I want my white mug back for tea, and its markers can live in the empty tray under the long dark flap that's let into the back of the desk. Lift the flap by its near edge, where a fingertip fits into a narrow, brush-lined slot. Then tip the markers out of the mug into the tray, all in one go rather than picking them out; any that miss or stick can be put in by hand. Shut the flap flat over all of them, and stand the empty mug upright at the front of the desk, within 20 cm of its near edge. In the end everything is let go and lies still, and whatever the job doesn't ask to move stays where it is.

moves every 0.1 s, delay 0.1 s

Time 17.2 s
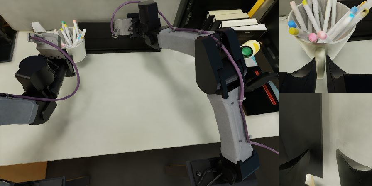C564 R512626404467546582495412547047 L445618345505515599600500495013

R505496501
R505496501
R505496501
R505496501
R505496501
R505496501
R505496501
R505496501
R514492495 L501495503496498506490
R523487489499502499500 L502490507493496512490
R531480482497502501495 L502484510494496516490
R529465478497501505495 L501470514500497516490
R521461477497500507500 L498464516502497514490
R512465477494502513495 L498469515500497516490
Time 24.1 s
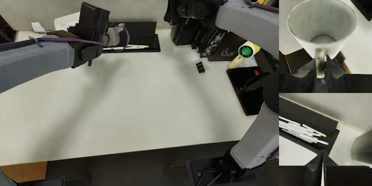C564 R534601381458552574587500550000 L451604359467548581510587453013

L489499492499497503490
L492498494499498502490
L495497497
L497498498
L498499499
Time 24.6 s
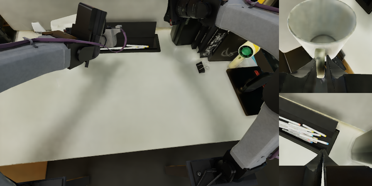C564 R534601381458552574587500550000 L449604357465548580509587452013

hold
hold
hold
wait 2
R495507507502501501500 L504501492501500496490
R489512513503503501500 L508500485502500492490
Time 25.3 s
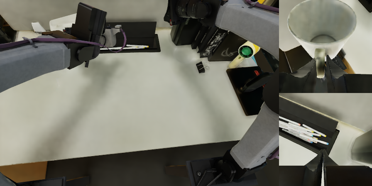C564 R534601381457551574587500550000 L448604356464548580509587452013

R482521520504506502500 L515499475504500485490
R478528524503509503500 L522497470506500479490
R484522520502509503500 L525498475506502480490
R486518523503510503500 L527501476506502479490
R485511529506511504500 L527505473505502477490
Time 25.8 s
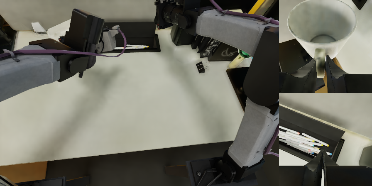C564 R525611389461548579589498545000 L450601345470549582526587457013

R487507526506510504500 L524506478504502480490
R487513525504509504500 L528503475505503477490
R488514529504509504500 L530503471506503475490
R493508524504508504500 L526504478504503480490
R496508523502506503500 L528504477504502478490
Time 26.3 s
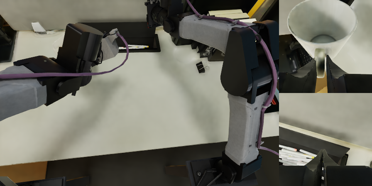C564 R519616398467541585593498538000 L456601333481549585544582462013

R496504526502505503500 L529506473504502476490
R498500521502504503500 L525507478503502480490
R501506517500503502500 L528506476504503478490
R502508517 L529507473505503476490
R503506515 L525509476502503481490
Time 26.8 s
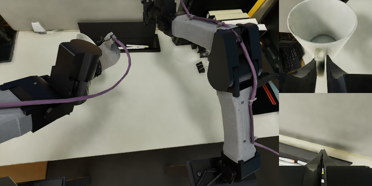C564 R516618406469539587594498535000 L461601323492546588562572468013

R505508512 L526509475502502480490
R505509512 L528510472503502477490
R505507510 L524510476503502482490
R506509508 L523509475503501480490
R506509507 L523511472504500479490
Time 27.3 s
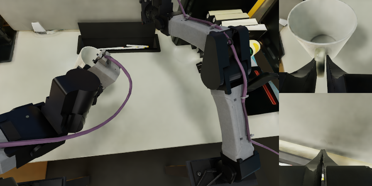C564 R515621409469539587594498535000 L469603311506541591578555470013

R505507506 L520510475502500482490
R506509505 L521512474502500481490
R506510505 L522513472504499479490
R506510505 L519513476503500483490
R506513504 L518515474502499482490
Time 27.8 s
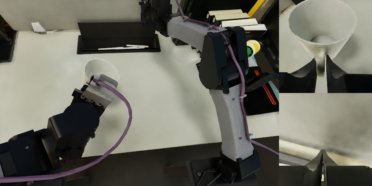C564 R515623410469539587594498535000 L475606300515533593588538472013

R507515504 L519516471503499480490
R507514503 L517514475502499483490
R507517501 L517518474502499483490
R508519501 L517520472503499481490
R508520500 L516522474502499485490
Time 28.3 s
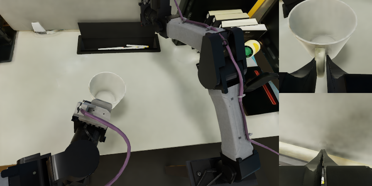C564 R514623411468536588594498535000 L482610288524520595596513473013

R508522498497501500500 L511534478500499490490
R509523496496501500500 L510539481500498491490
R509522494496501500500 L507542486499499495490
R509519492497501500500 L502543491
R509516490497502500500 L500534496
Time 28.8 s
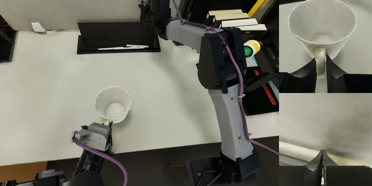C564 R514625411468535588594498535000 L486621282524514596597499476013

R510516486495502499500 L501528496498502504490
R512516482492502498500 L503523495498503503490
R512516479490502497500 L503522495499503503490
R511516476487502496500 L503522495498503504490
R510515473485502495500 L502523495498503505490
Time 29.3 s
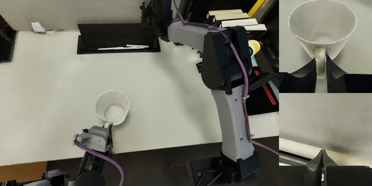C564 R516625407469539587594499535000 L485626282523514596597498477013

R509517472484502495500 L503519495498503504490
R509518472484502495500 L503516495498503504490
R508518470486502496500 L503513495498503503490
R505510470488502497500 L503512496498503503490
R503504475489502497500 L503512496498503503490
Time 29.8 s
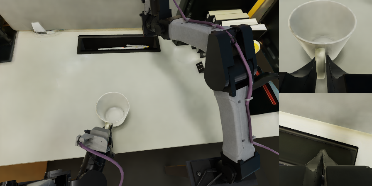C564 R518634397473559576594499535000 L485628282523514596597499477013

R502498483491502498500 L503512495498503503490
R501495490493502499500 L503510496499503502490
R499492498495502500500 L503507497
R498493502 L502506498499502502490
R498503502 L501505498499502502490
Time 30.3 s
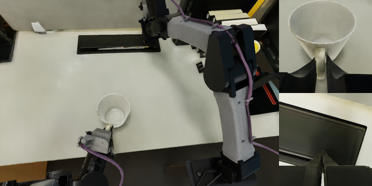C564 R519637389477571566594499534000 L486629281524515596597499476013

R500514498 L501504498499502502490
R500518497 L501504498499502502490
R502522495 L501504499499502502490
R503526493496502499500 L501503499
R503525493496502499500 L501503499
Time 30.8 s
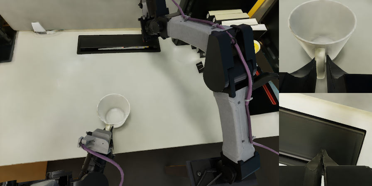C564 R518637390476570568594499534000 L486630281524515596597500476013

R503525494497502500500 L500503500
R503524495497502500500
R503524495497502500500
R503522495497501500500
R504519494497501499500
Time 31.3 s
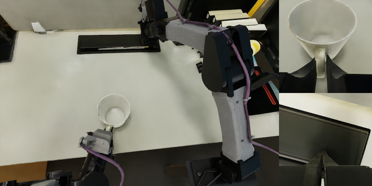C564 R518641390476569568594499534000 L486630281524516596597501475013

R504517494497501499500
R503517494497501499500
R504517494497501499500
R504517494497501499500
R503515495497501499500
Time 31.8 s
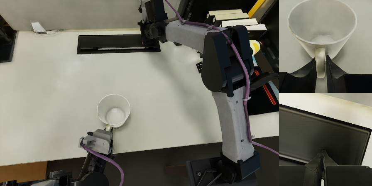C564 R518642389476570567594499534000 L486630281524516596597501475013

R502510497
R502508497
R502508497
R502508497
R502508497
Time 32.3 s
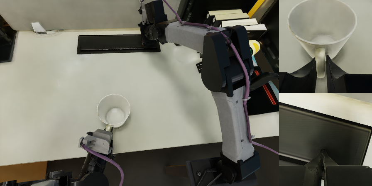C564 R518643389476570568594499533000 L486630281524516596597501475013

R502508497
R502508497
R502507497
R502507497
R502507497
R502507497
R502507497
R502497497 L501500500500500500532
R502486496 L500500500500500500532
R502472492499500500514 L499498500500499500524
R501457489501500501507 L496496502501497499500
R500451490503500502500 L497494502502497498500
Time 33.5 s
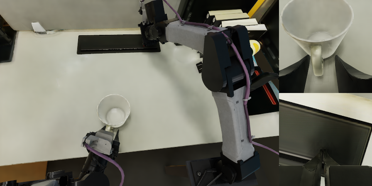C564 R519643386478573564594499533009 L487632280528518594596503471044

R500442485507500503510 L496491495502497497500
R498432481511500505514 L493491488501497498500
R496428482513500506508 L493491487501497498500
R493425482515500507514 L493481482502496494500
R495426481516500507514 L491476476502495495500
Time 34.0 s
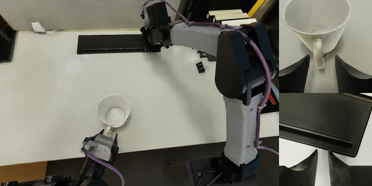C564 R521637374479574564594499533024 L484632275528520594595508470044

R497433485514500507508 L494473481502495491500
R497437490514500506509 L504462490502493483500
R497442494513501506509 L507461495502494484500
R497446494512501506505 L508461496502495485500
R496447499512500506500 L507468498502496487500
